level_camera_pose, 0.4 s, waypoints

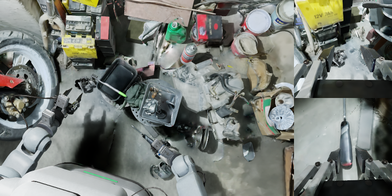R 40 1604 -17, -41 85 33, 64 0 77, 31. L -310 1346 208, 34 61 72, 91 -2 -42, 51. Camera 1624, 0 99 13, 100 0 0
R510901246459585533564500577031 L423836302534561572591498458051

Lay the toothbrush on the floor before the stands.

R507865247461586532563500578031 L423836302534561572591499458050
